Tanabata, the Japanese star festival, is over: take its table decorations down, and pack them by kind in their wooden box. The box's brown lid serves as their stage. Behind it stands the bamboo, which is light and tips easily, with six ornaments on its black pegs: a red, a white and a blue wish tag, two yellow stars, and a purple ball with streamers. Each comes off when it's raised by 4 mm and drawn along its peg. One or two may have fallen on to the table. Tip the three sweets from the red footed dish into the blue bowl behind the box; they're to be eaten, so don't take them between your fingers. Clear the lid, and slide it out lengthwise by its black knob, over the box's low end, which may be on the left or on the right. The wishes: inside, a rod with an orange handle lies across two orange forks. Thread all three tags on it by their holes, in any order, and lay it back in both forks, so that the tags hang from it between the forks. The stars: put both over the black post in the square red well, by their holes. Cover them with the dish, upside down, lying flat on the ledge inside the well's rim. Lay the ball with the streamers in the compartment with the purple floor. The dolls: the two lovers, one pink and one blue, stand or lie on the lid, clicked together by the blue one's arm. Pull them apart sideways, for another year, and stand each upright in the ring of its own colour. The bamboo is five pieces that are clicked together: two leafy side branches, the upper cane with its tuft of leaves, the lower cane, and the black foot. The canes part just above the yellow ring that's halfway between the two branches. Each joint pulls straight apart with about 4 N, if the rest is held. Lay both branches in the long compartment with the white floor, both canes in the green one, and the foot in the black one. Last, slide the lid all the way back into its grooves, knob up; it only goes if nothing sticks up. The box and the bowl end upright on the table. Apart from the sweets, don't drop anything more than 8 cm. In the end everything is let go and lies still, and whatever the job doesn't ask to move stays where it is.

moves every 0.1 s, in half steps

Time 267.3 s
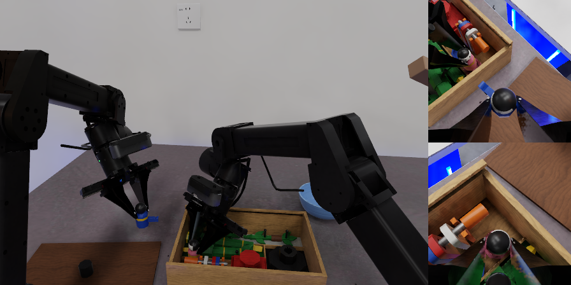C522 R489606367455580461434499575023 L463588372546577455430501429023

L497500496
hold
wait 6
R502504500
R502506500
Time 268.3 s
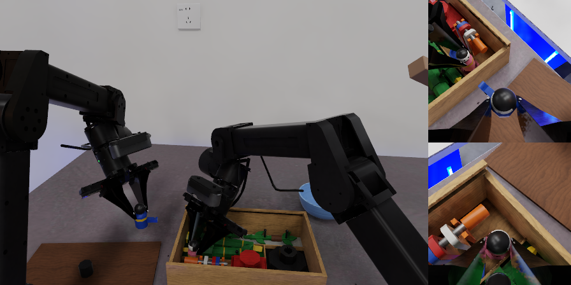C522 R489607366455580461434499575023 L463588372546576455430500429024

R500508500500498502490
R500508500
R500508500
R498508502
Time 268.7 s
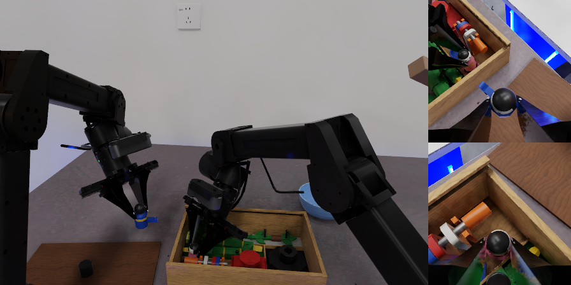C522 R489608366455580460433499574023 L463588372546576455430500429024

R498510502
R498514502
R498510502
R500504502
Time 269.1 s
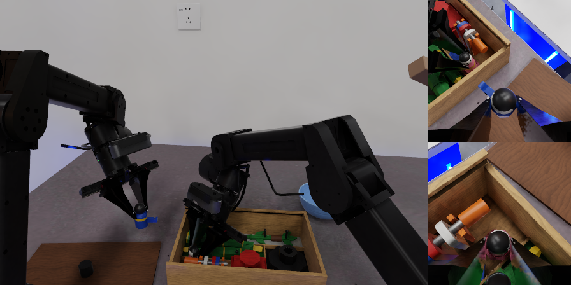C522 R489610366455580460433499574023 L463588372546576455430500429024

R500502502
hold
hold
hold
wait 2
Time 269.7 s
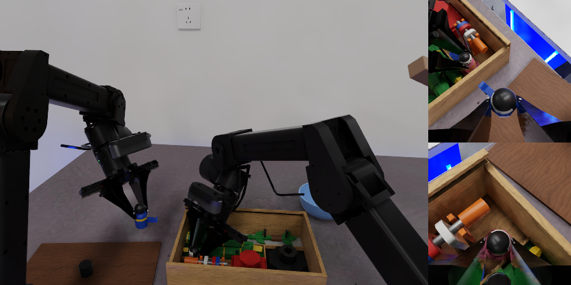C522 R489610366455580460433499574023 L463588372546576455430500429024

hold
hold
R500500500500500500514
R500500500500500500508
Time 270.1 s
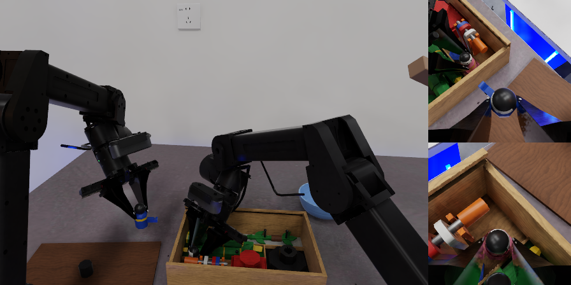C522 R489610366454580460433499574030 L463588372546576455430500429024

hold
hold
hold
hold
hold
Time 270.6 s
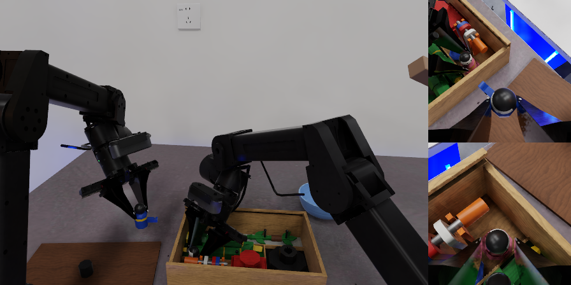C522 R489610366454580460433499574031 L463588372546576455430500429024

hold
hold
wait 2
R507480507
R516462514
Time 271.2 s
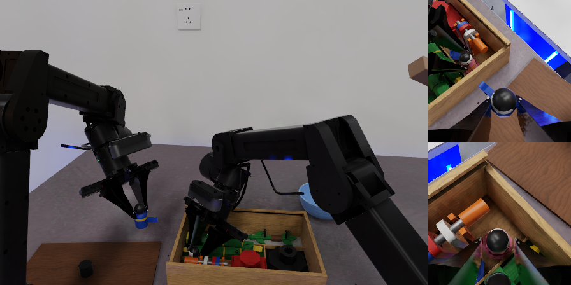C522 R490608367454580460433499574031 L463588372546576455430500429024

R529430516500508500500
R536410512500514498500
R567404515498534500508 L529502501500508500490
R596414519499550504508 L557506503500516500490
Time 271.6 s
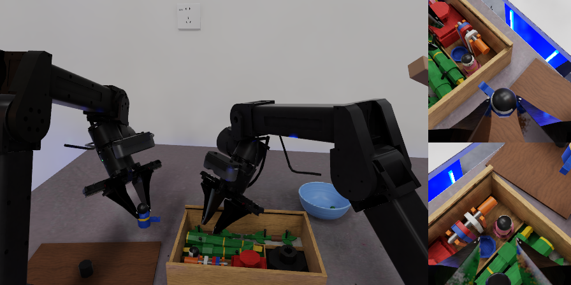C522 R500593369450580467444500583036 L466589372544577453427500431024

R616432514499562506505 L596512495500526500490
R618444501500566510500 L620516491500530498490
R614452492500566512500 L630518477502532498490
R619460495500568514500 L626520467500528498490
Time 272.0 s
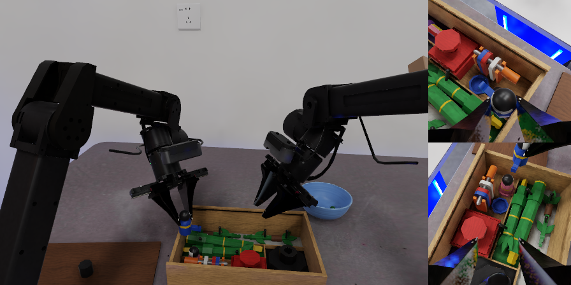C522 R525584368438578490484500599039 L488592369532577445414500449024

R619468499500568514500 L596528470500530498490
R618472503500568514500 L569540475499532496490
R600476502502560514500 L532554487500536498490
R585480498504552514500 L510564496500542498490
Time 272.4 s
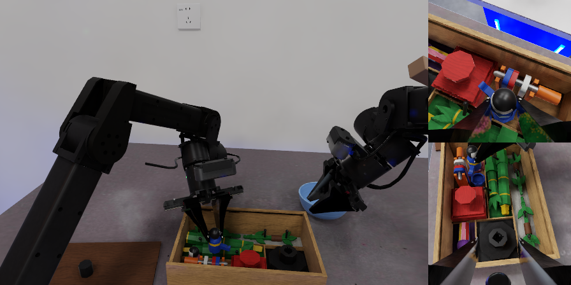C522 R547580367435574517526501597039 L500601365520577439405500468024

R558486497504538512500 L498558500500538500490
R542488497504526510500 L498544498500530498490
R518490499505514507500 L499520496502518498490
R504490501505506503500 L499508496500508498490
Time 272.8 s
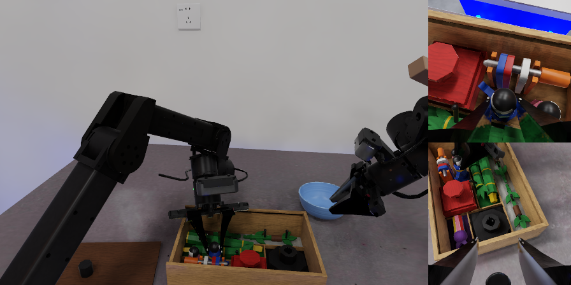C522 R555580365436572527541502591039 L500608365511577437402500483024

R497490505
R497490505
R497490505
R497490505
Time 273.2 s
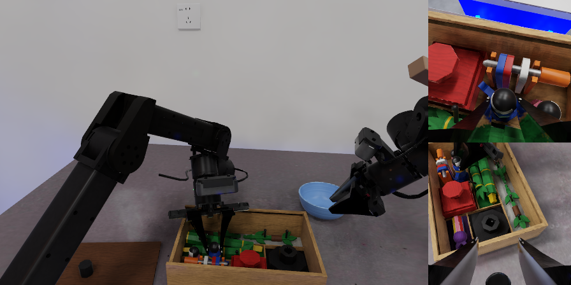C522 R555579365436572528542502591039 L500608365511577437401500484024

R496492503
R498494502
R498496502
hold
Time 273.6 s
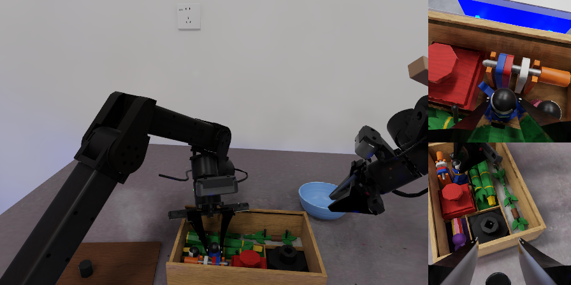C522 R555579366436571529541501591039 L499608365511576436401500484024

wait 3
L500504500
L500506500500502498490
L500508500
L502510502
L503514504
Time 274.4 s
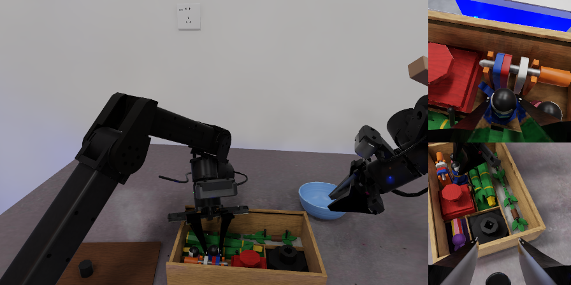C522 R554578366436571529541501591039 L499609365510576436401501485024

L503516504
L503512504
L500508502
hold
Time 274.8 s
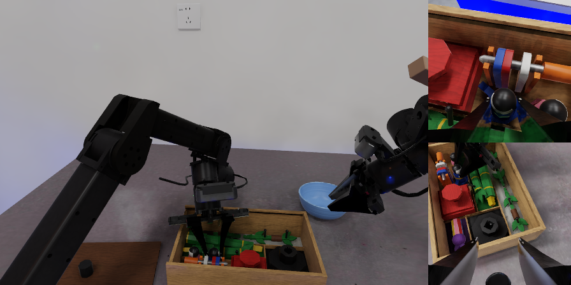C522 R554578366436571529541501591039 L499611365510576436401501485024

hold
hold
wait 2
L500500502502500500514
L500500502502498500509
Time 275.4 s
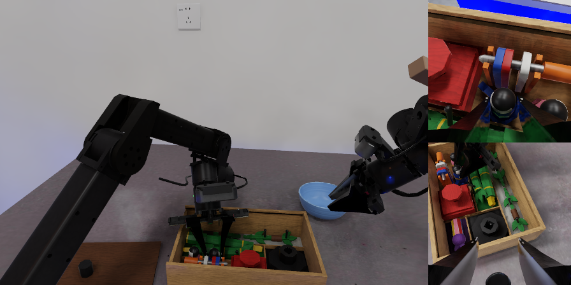C522 R554578366436571529541501591039 L499612365510576436401501485030

L500500502502498500505
hold
hold
hold
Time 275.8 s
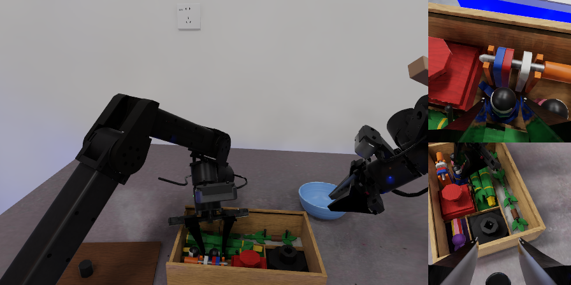C522 R554578366436571529541501591039 L499611365511576436401501485033

hold
hold
L498484511500498500500
L495466521500494500500
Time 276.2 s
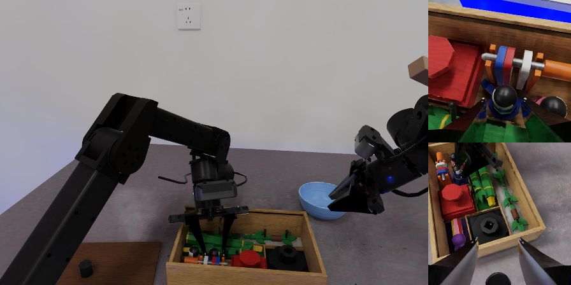C522 R554578366436571529541501591039 L500610367512577437401502483033

L489444518498474500500
L485432508496454501500
L449434508494444499508
L412446510493444497508
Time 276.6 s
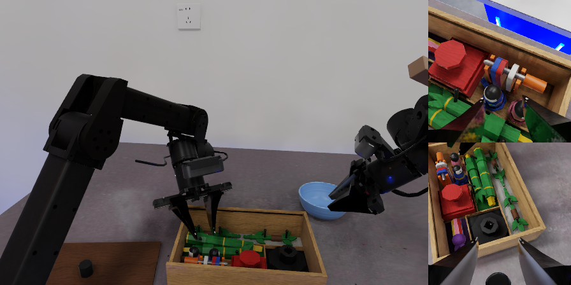C522 R554578366436571529541501591039 L492598368528576441409501457037

L387474518493444497505
L384494523493444497500
L386514522495446495500
L386522522495446493500
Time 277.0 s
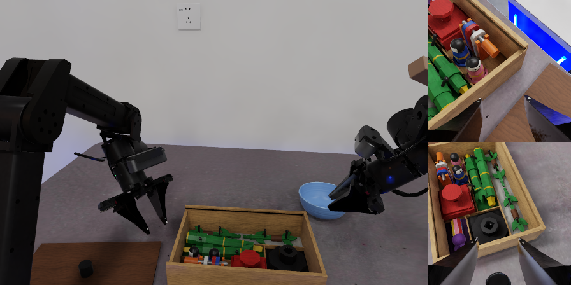C522 R554578366436571529541501591039 L467597372550573453433499426040

L386528512497442492500
L387530500499442492500
L393530487501440492500
L399530478503440491500
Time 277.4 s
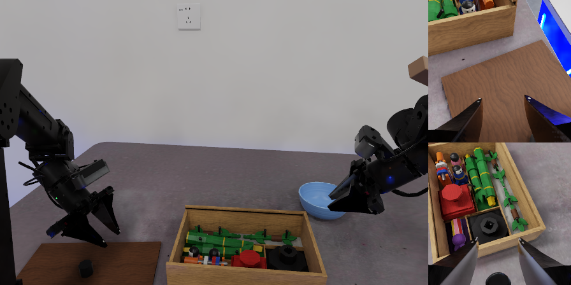C522 R554578366436571529541501591039 L447602371566570472463497407040

L421524472505448491500
L439520473505456493500
L460514480505468495500
L473510486503476495500
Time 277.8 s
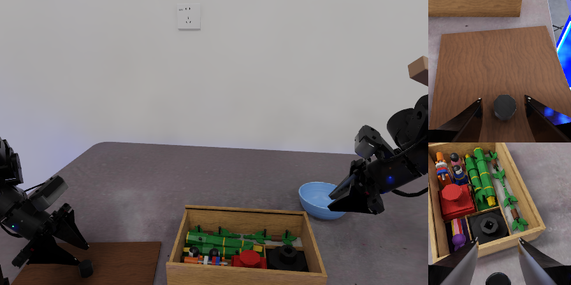C522 R554578366436571529541501591039 L433607364574567496496498400040

L489504494504488497500
hold
L501498504
hold
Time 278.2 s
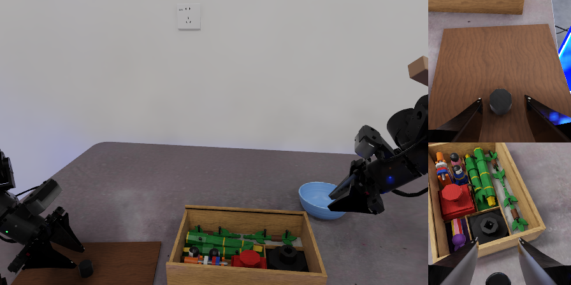C522 R554578366436571529541501591039 L432608363574567499500499400040

hold
hold
hold
hold
L504516501
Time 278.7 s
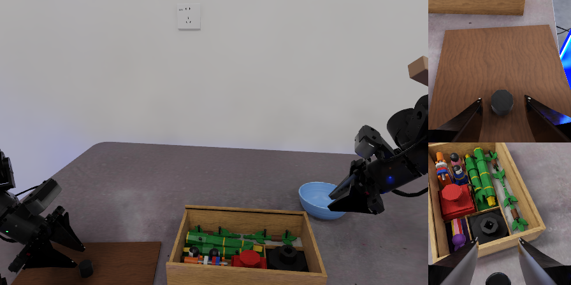C522 R554578366436571529541501591039 L432608364574567500500500400040

L510530500
L514538500
L512538502
L512528502
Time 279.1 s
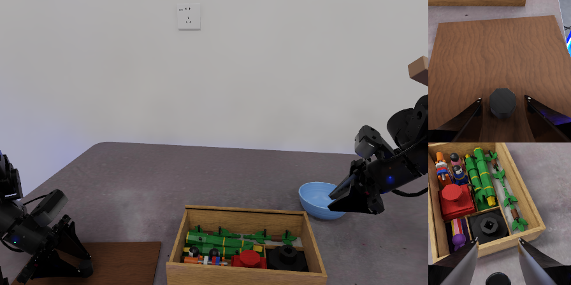C522 R554578366436571529541501591039 L434614364574567500499500400040

L512518502
L508508501
L504504499
L504504497498500498472
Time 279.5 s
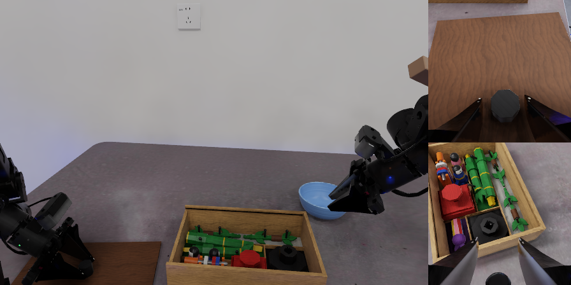C522 R554578366436571529541501591039 L435615364574567500499501400034

L504504497498500498472
L504502497498500498484
L504502497500500498489
L504502497500500498489
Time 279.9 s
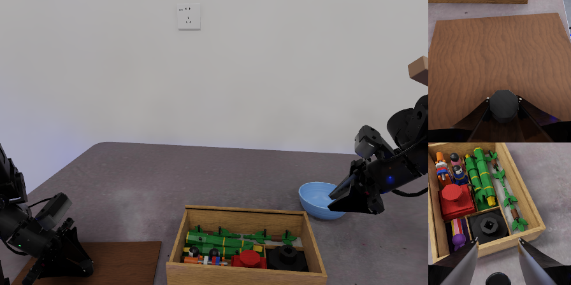C522 R554578366436571529541501591039 L435616364575567500499500400024

L502502498500500500489
L502486500
L502470500
L506456513
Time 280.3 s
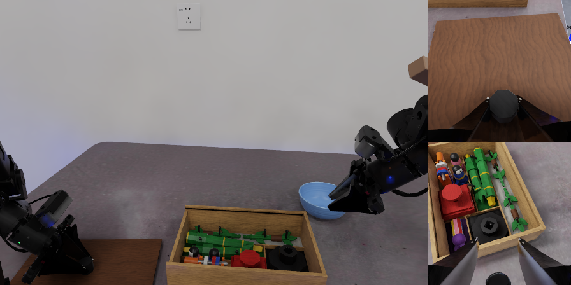C522 R554578366436571529541501591039 L436613365574567500499502400024

L512454522496498499490
L520454533495498497490
L524454539495496497490
L525454541495496497490
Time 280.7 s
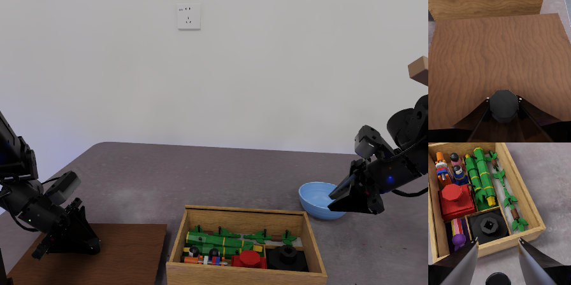C522 R554578366436571529541501591039 L439606371573568498498500400024

L523454541495496497490
L520460535495496495490
L519466527495496495490
L512478514497496496490
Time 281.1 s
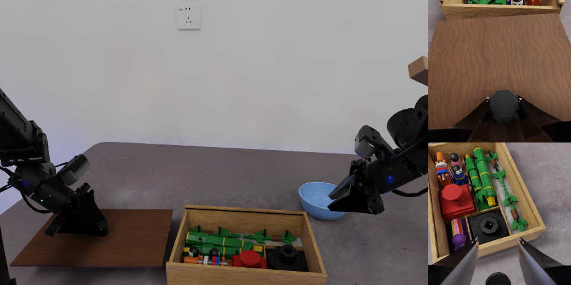C522 R554578366436571529541501591039 L442601377574568497498498400024

L507486507
L503490504
L503490504
L503490504
L503490504
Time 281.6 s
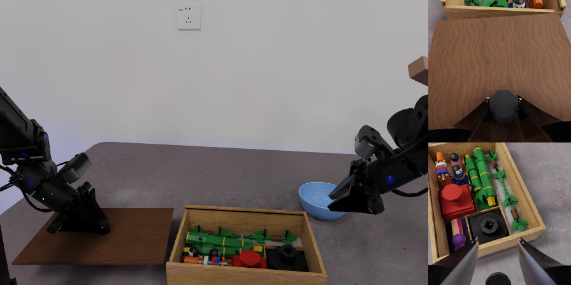C522 R554578366436571529541501591039 L442600377574567497499497400024

L503492504
L500494502
hold
hold
